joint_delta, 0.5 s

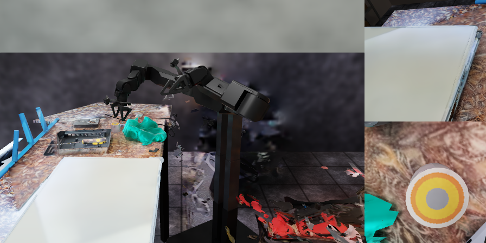R joints -112 56 108 -112 -105 -46 72, 547 -280 80, 21 3 -98, 13 -99 0, 77. L joints 117 -53 -81 130 62 56 -82, 531 212 331, 93 -2 -36, -14 -94 -31, 99. Torso joints 16. Base. Camera 1237 1413 709, -51 -79 -34, -84 54 0

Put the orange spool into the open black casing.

R493503517499489503491501 B500500500
